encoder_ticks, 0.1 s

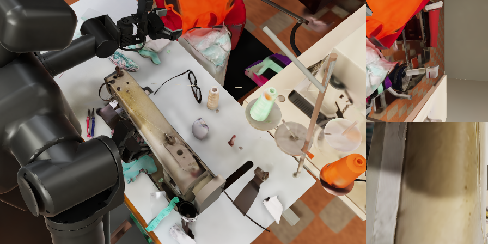R joints 25 -27 54 -112 -20 2 -56, 229 -58 82, 85 1 -52, 1 -100 0, 52. L joints 0 9 -4 -89 9 12 -5, 569 225 150, 95 -16 -26, -16 -99 3, 107. Camera 48 -454 1085, 27 33 -90, 78 -63 0
2336,1735,2659,773,1824,2068,1411,52,2045,2155,1998,1038,2151,2185,1994,107

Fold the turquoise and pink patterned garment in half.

2327,1738,2654,769,1818,2077,1413,42,2045,2155,1998,1038,2151,2185,1994,107
